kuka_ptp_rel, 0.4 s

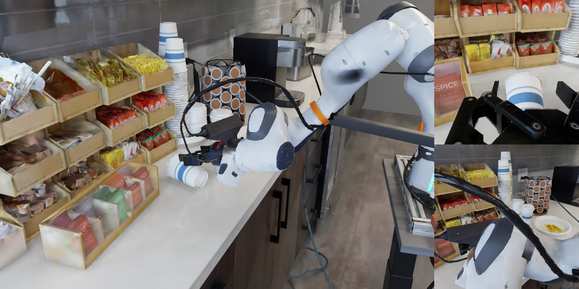R joints 70 50 -43 -99 -83 144 -37, 714 292 109, 89 -38 -27, -40 -92 -2, 88. Camera 293 1323 598, 29 -88 -38, -95 -31 0

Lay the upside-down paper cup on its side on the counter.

PTP_REL {A1 -0.33, A2 -0.65, A3 0.56, A4 0.05, A5 0.18, A6 -0.70, A7 -0.48}
